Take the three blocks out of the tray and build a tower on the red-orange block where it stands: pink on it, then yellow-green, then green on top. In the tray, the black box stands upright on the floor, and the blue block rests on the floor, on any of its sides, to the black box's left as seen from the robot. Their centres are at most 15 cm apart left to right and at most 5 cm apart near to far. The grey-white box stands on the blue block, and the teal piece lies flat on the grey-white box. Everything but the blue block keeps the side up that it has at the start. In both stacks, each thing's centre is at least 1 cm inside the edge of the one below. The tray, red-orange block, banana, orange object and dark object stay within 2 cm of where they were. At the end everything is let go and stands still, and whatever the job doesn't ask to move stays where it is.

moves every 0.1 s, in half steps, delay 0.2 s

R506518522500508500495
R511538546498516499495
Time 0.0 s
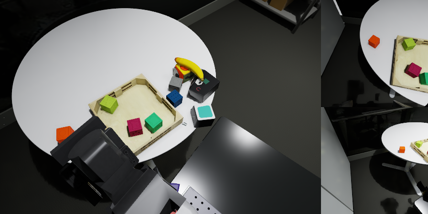C559 R466621283445570546565501576073

R517570579500530500500
R522608601498540499500
R525640615498548499500
R526646624504552502500
R524634632510552507500
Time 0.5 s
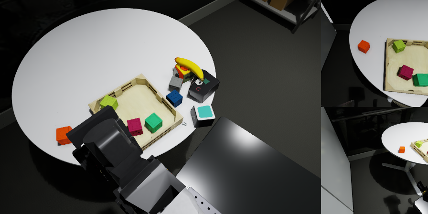C559 R468628294450567555575502566067

R522620638515552511500
R520606632513548510500
R522600622511544509500
R520590602505534504500
R520580587498526499500
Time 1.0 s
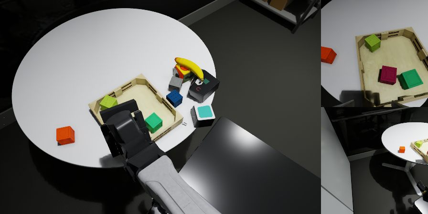C559 R473652318468565569591502541067

R514560569496518498500
R507542560498514499500
R505528535500510500500
R506526518497508497500
R507528503495506496500
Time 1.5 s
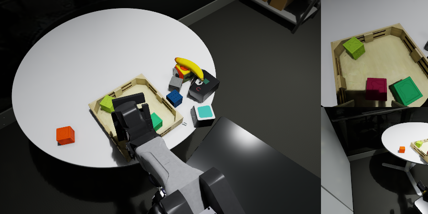C559 R476663332476565573595502530067

R508530501495506496500
R509532499493506495500
R510534498493506495500
R508530497493504497500
R505518498
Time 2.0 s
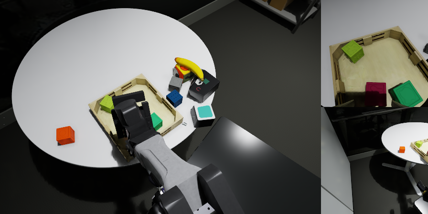C559 R476664334477564573596502528067

R504506500
hold
hold
hold
hold
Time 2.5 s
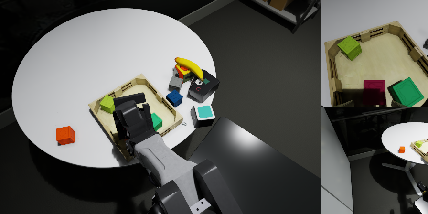C559 R476666334479566572596501527067

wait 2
R495506511501500498500
R490510524
R489512532
R491510531502500501500
R497518516499500497500
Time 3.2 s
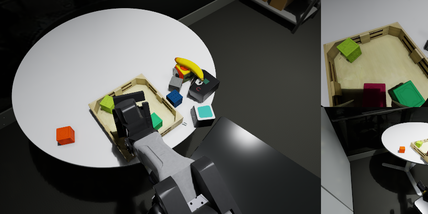C559 R475667336479566573596501527067

R503526503497500497500
R502536496493498495500
R503542493493498495500
R503540493493498495500
R503536493493498495500
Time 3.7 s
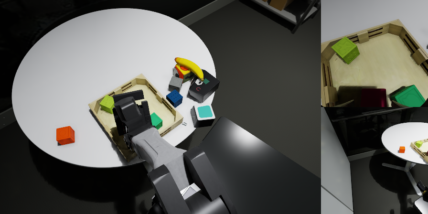C559 R475672339481568571597501526067

R502526494
R502520496
R499512497
R498508499
R498506499
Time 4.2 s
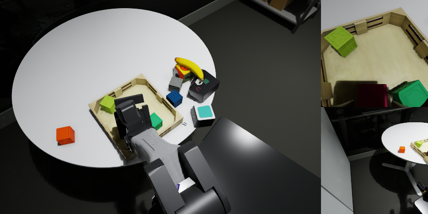C559 R476677337482571568597500526067

R498504499
R498504499
hold
R498504499
R501506498
R502506496
R502508494
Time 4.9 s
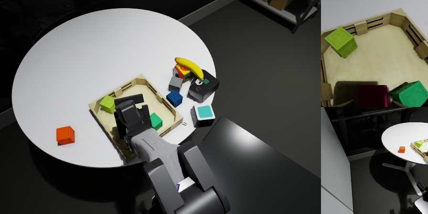C559 R475677338482570569597500526067

R503508493
R503508493
R503506493
R502504496
hold
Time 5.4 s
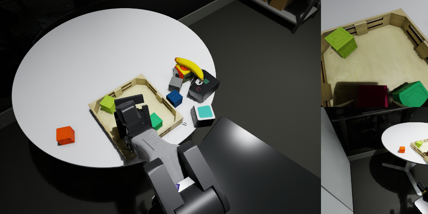C559 R475678338482570569597500526067

hold
hold
R499500497498500499471
R499498497498500499471
R501468498503500503483
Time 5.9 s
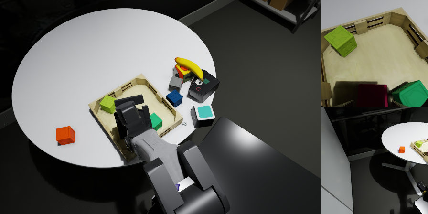C559 R476678338482570569596499526061

R502438501508500506500
R498386499518498510500
R496336498524496515500
R448318504522482514506
R401326508518468510500
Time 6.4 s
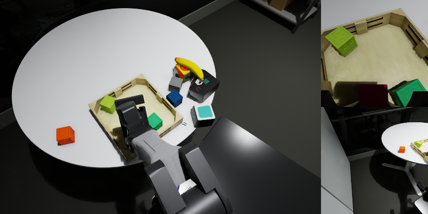C559 R476675337481570569596499526042

R361382506504456502500
R335434491492448494500
R337492481483448489500
R356534471475452483500
R376550469475458481500
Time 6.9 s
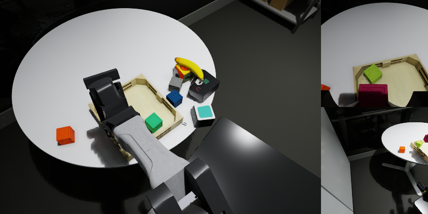C559 R454647343464558573590500544042

R381540473480462485500
R392524478490468493500
R401516482494474498500
R423510482497480501500
R438506487499486502500
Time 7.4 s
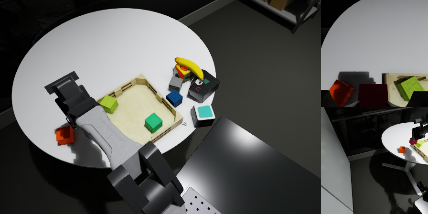C559 R428658342454568556576499564042

R463498489497492501500
R478488491499494502500
R486480492
R488476493
R488476493
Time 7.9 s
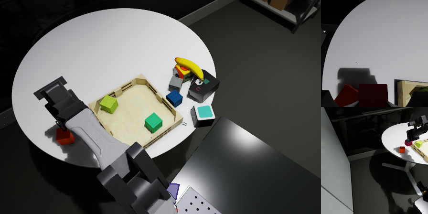C559 R420663341451569553573499569042

R488476493
R490478493
R492480494
R493486495
R497488497
R498488499
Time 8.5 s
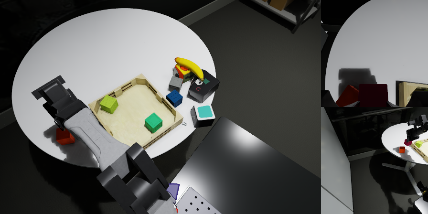C559 R419661340450569552572499570042

R499492502
R501492503
R501492503
R501492503
R501492503
R501492503
R501492503
R501492503
R499494502
R499494502
R486492487500496500500
R470490472502494501500
R455492457502490501500
R445500444500486500500
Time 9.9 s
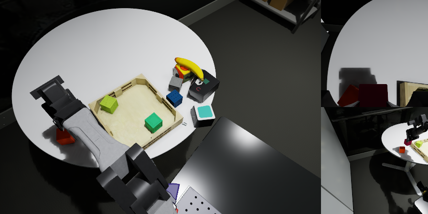C559 R418660339449569552571500570042

R455500453500488500500
R468500469500492500500
R488504486
R497506497
R504520500
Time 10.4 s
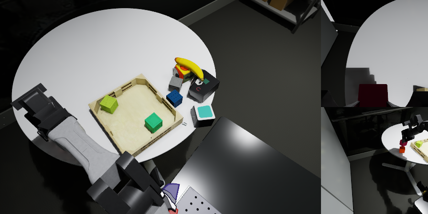C559 R409658331444568548565500576042

R504528500495502496500
R504536500496502494500
R506546500494502493500
R506548500494502493500
R507552499494502493500
R507554499492502492500
R507554499492502492500
R507554499492502492500
R507554499492502492500
R507554499492502492500
R507550499494502493500
R505538498496500494500
R504518500
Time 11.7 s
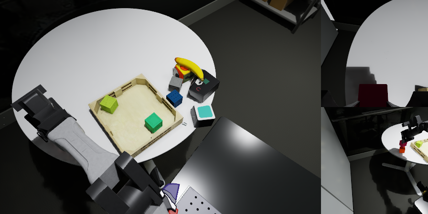C559 R409661330445569547565500576042

R504504502
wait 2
R501510498499500497500
R503522499
R503526499497500497500
R504530500
R503526499497500497532
